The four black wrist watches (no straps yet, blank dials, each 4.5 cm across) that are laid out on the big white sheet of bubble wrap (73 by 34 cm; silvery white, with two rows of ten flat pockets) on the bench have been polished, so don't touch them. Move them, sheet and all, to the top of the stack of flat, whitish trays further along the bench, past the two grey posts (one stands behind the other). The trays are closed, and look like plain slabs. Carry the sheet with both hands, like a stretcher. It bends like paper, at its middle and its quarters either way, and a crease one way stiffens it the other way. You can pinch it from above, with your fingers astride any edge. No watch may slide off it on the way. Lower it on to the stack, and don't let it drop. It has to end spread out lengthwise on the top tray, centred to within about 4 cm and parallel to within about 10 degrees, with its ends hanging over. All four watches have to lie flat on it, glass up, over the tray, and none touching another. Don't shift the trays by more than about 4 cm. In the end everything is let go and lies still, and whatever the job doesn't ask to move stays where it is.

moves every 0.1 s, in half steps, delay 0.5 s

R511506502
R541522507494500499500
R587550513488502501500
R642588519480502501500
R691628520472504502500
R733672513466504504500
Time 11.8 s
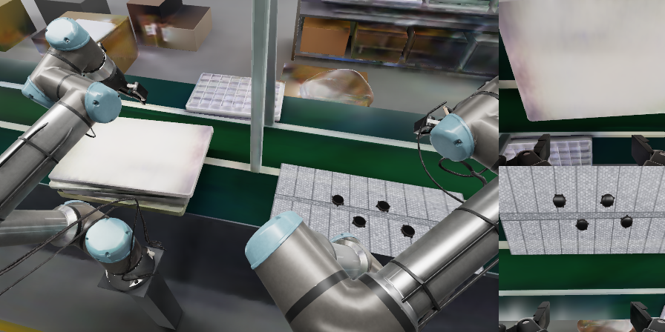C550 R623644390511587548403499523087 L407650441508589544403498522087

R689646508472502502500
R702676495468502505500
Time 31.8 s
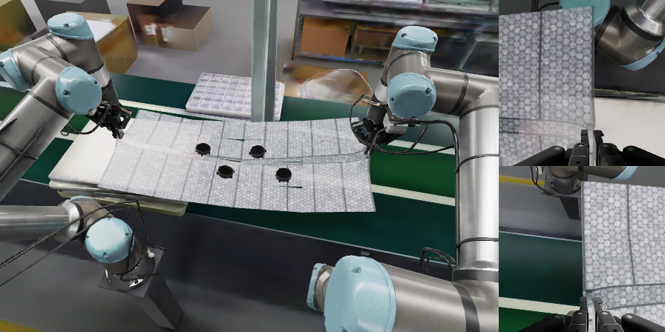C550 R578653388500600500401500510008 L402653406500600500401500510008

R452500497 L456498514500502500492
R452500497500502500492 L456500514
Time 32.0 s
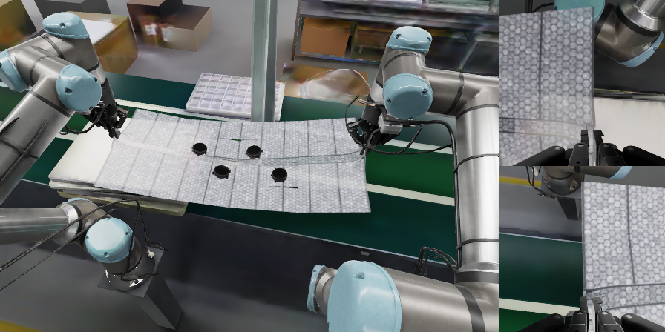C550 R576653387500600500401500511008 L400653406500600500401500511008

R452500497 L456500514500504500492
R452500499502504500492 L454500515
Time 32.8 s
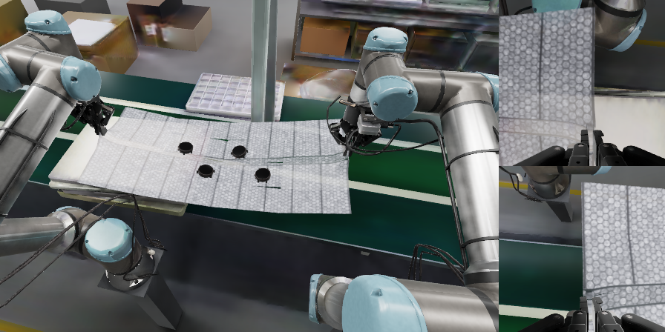C550 R564653387500600500401500513008 L389653410500600500401500513008

R452500499 L456500516500504500492
R452500499 L455500517
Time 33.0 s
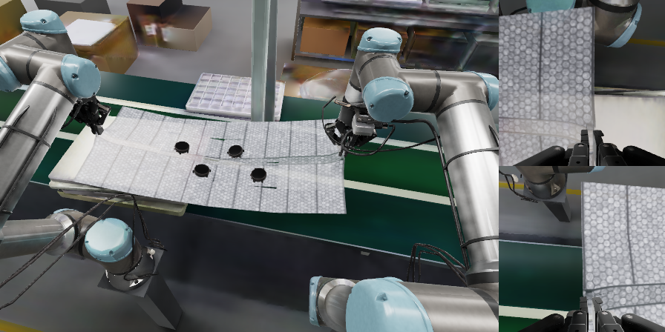C550 R561653386500600500401500514008 L386653410500600500401500513008

R451500499500502500492 L455500517
R451500499 L453500517
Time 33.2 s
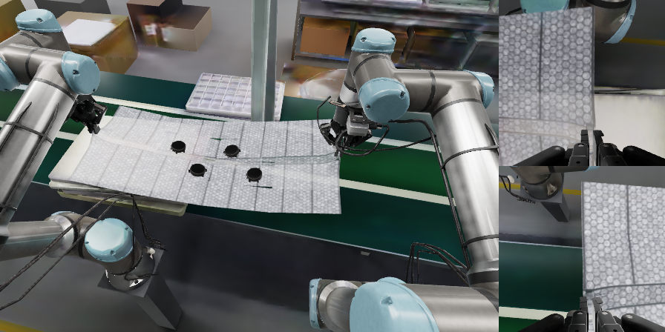C550 R558654386500600500401500514008 L384653411500600500401500514008

R451500499 L453500517500504500492
R451500499500504500492 L453500517
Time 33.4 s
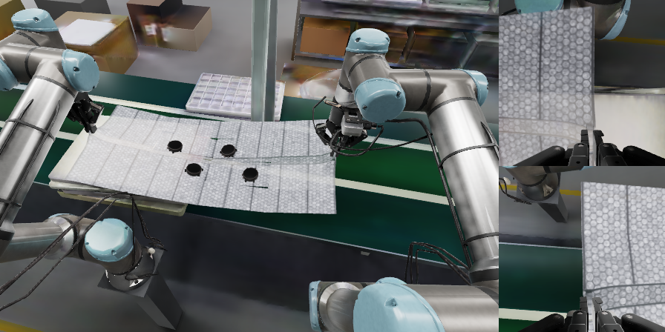C550 R555654386500600500401500515008 L381654412500600500401500515008

R453500500 L456500516
R453500500 L456500516
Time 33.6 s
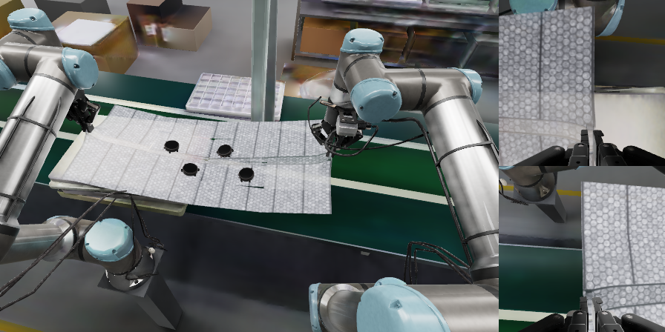C550 R552654386500600500401500515008 L378654413500600500401500515008

R453500500 L457500518
R451502501 L455500518500502500492
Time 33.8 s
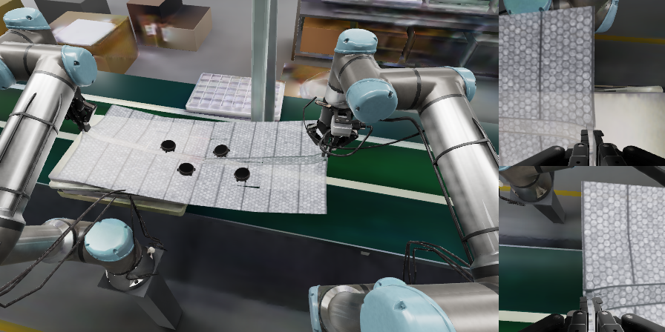C550 R550654386500600500401500516008 L375654414500600500401500516008

R451502501500504500492 L453500519
R451502501 L453502519502504500492
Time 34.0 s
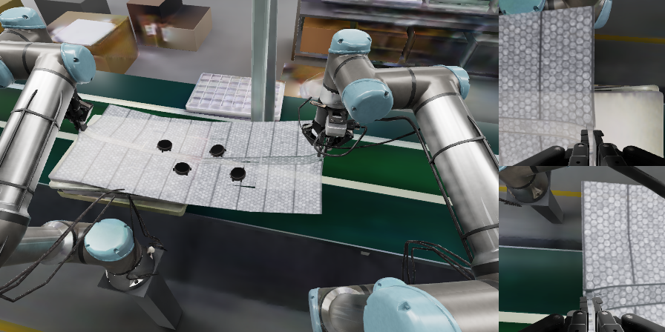C550 R547654386500600500401500516008 L373654415500600500401500517008

R451502501 L453502519
R449502501 L453502519
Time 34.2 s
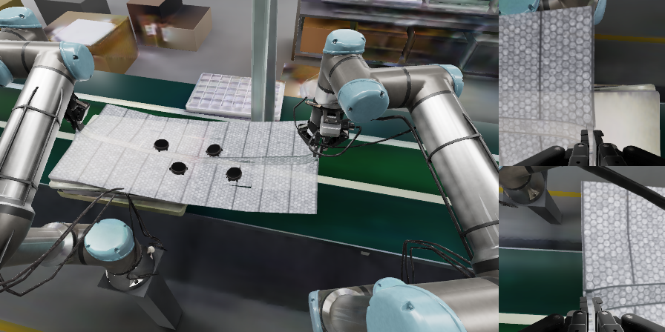C550 R543654386500600500401500517008 L369654416500600500401500517008

R453502500 L456502516
R453502500500502500492 L457502518500504500492
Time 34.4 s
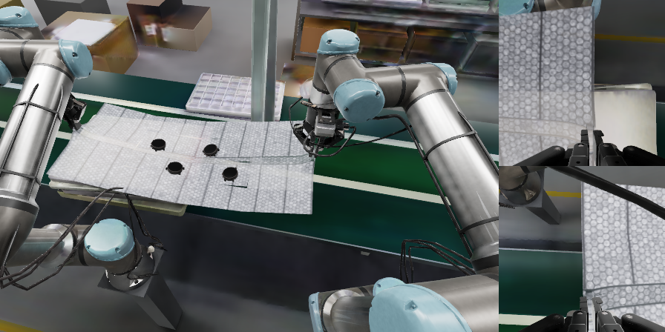C550 R541654386500600500401500517008 L367654417500600499401500517008

R453502500 L457502518
R451504503 L455502518
